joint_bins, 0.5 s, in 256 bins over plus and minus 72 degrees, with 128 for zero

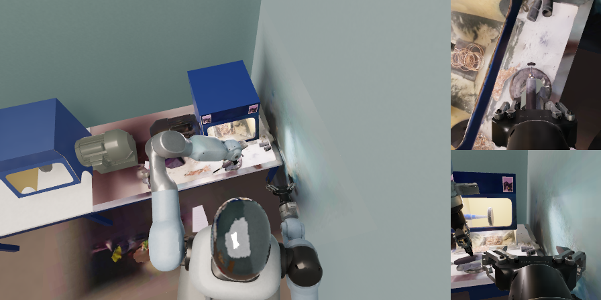R joints -97 77 33 129 10 -13 -3, 423 -210 190, 96 15 -24, 16 -99 2, 104. L joints -45 -78 104 -87 -121 39 -22, 534 33 79, 26 -1 -97, -77 -60 -20, 40. Camera -44 30 1357, 45 3 -89, 7 -100 0

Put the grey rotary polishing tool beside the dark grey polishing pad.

128 128 128 128 128 128 128 255 126 125 132 129 127 126 131 96
